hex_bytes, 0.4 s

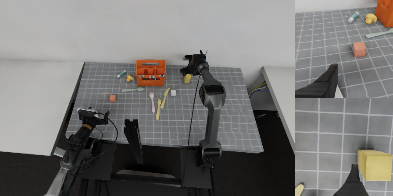R 287 860 665, 0 97 25, 100 -1 3, 60. L -260 793 359, 19 46 87, 98 1 -22, 97. Camera 941, 0 87 49, 100 -1 0

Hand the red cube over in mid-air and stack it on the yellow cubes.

9289356CC6D4AB498264C87B7E38447D057CAAC14F
